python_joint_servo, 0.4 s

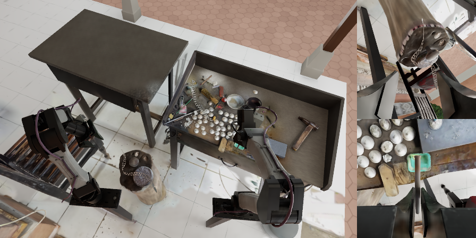R joints 5 74 49 -36 20 29, 286 -327 111, 48 -30 -82, -49 -87 3, 8. L joints 32 112 61 -42 25 -5, 271 392 -1, 18 -38 -91, 56 -72 41, 60. Camera -147 -41 969, 52 2 -85, 8 -100 3
right.servo_j([0.090, 1.290, 0.850, -0.623, 0.353, 0.500])
right.gripper.move(0.008)
left.servo_j([0.550, 1.951, 1.062, -0.725, 0.432, -0.079])
left.gripper.move(0.060)

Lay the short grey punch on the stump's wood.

right.servo_j([0.523, 1.351, 0.873, -0.489, 0.235, 0.338])
right.gripper.move(0.000)
left.servo_j([0.550, 1.952, 1.062, -0.722, 0.432, -0.079])
